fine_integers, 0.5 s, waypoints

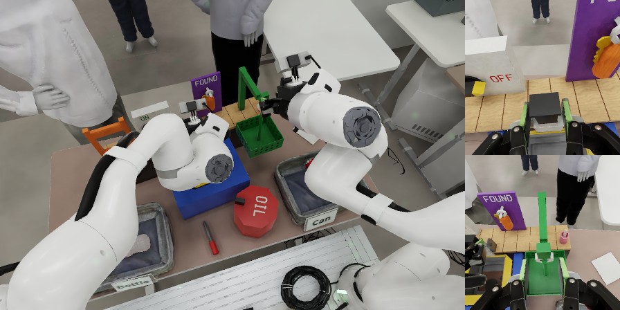R 515 -207 407, 79 9 -61, 11 -99 -1, 42. L 612 20 242, 81 9 -57, 11 -99 0, 42. Camera 53 45 988, 48 -15 -86, -29 -96 0
51482,-20695,40704,-27699,-1447,-13576,4219,61219,2019,24176,-27374,-1470,-14267,4182

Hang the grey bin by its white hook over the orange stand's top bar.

51495,-20707,40689,-27808,-1446,-13621,4177,61376,1998,24252,-27398,-1438,-14316,0
